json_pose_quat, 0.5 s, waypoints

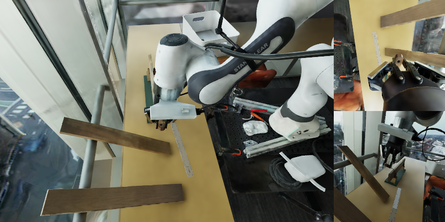R 602 129 239, 12 12 -99, 98 15 13, 31. Camera 569 499 827, 2 -60 -80, -100 -3 0
{"arm": {"position": [0.602, 0.129, 0.239], "rotation": [0.006, 0.645, 0.760, 0.083], "gripper": 0.031}}

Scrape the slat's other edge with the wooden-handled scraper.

{"arm": {"position": [0.601, 0.132, 0.235], "rotation": [0.005, 0.645, 0.760, 0.083], "gripper": 0.000}}
